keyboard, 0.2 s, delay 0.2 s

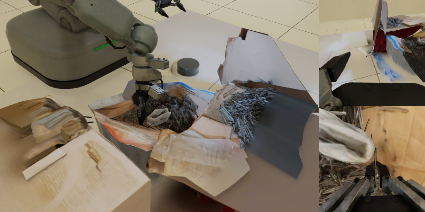R -59 720 772, -4 92 -38, -48 -35 -80, 7. L 86 525 1287, 61 27 -75, -78 3 -63, 101. Camera 906, 1 64 77, 100 -1 0

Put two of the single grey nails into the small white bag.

R> d1 r5 w2 x5
